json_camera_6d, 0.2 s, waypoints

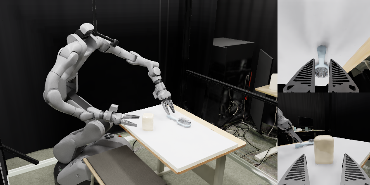R -13 204 1844, 98 15 -9, -14 34 -93, 119. L 248 152 1994, 38 92 -13, 76 -23 61, 47. Camera 880, 0 -94 -34
{"right": {"position": [-0.013, 0.204, 1.844], "rotation": [0.113, -0.927, -0.359, -0.140, 0.343, -0.929], "gripper": 0.119}, "left": {"position": [0.248, 0.152, 1.994], "rotation": [-0.531, 0.332, 0.780, 0.757, -0.227, 0.612], "gripper": 0.047}}

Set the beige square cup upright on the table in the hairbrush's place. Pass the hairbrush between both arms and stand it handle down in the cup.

{"right": {"position": [-0.013, 0.204, 1.844], "rotation": [0.113, -0.927, -0.359, -0.139, 0.343, -0.929], "gripper": 0.120}, "left": {"position": [0.247, 0.149, 1.993], "rotation": [-0.532, 0.330, 0.780, 0.758, -0.224, 0.612], "gripper": 0.048}}
